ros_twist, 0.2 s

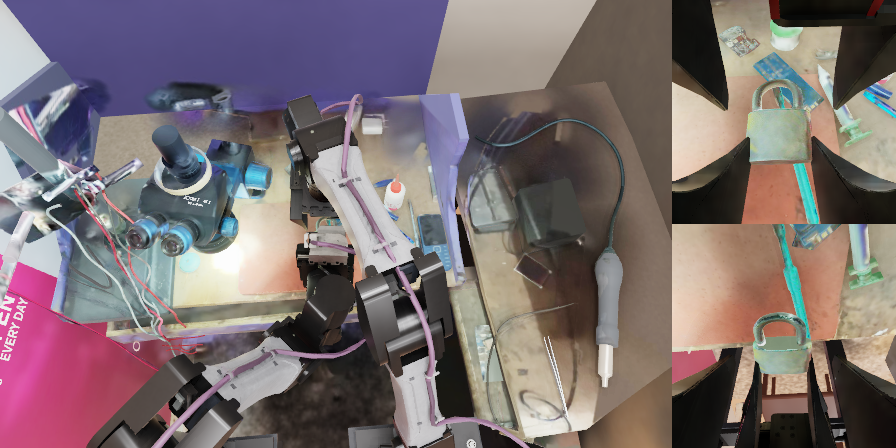R 382 -49 126, 14 -2 -99, -10 -99 1, 72. L 346 -46 102, 97 -10 -24, -10 -99 -1, 43. Camera 39 -48 884, 41 -2 -91, -8 -100 -1

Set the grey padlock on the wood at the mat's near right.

right_twist: {linear: {x: -0.006, y: 0.001, z: -0.056}, angular: {x: 0.02, y: 0.01, z: 0.03}}
right_gripper: {position: 0.072}
left_twist: {linear: {x: 0.000, y: 0.000, z: 0.000}, angular: {x: 0.00, y: 0.00, z: 0.00}}
left_gripper: {position: 0.000}
